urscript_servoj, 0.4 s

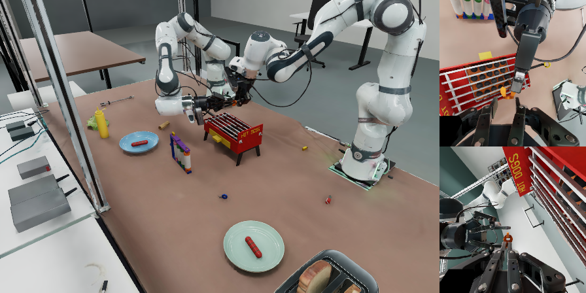R joints -6 50 45 -101 52 93 -14, 310 -20 258, -80 59 8, -33 -32 -89, 4. L joints -32 -2 -24 -130 -31 141 -16, 285 14 261, -8 -40 -91, -27 -87 41, 34. Camera 1126 908 806, -53 -65 -55, -78 63 0
servoj([-0.0988, 0.8741, 0.7793, -1.7614, 0.9047, 1.6207, -0.2529]) # right
rq_move(243) # right
servoj([-0.5555, -0.0393, -0.4166, -2.2620, -0.5461, 2.4613, -0.2834]) # left
rq_move(151) # left

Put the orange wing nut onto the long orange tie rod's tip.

servoj([-0.0950, 0.8804, 0.7793, -1.7561, 0.9054, 1.6238, -0.2524]) # right
rq_move(255) # right
servoj([-0.5503, -0.0573, -0.4129, -2.2598, -0.5463, 2.4396, -0.2828]) # left
rq_move(152) # left
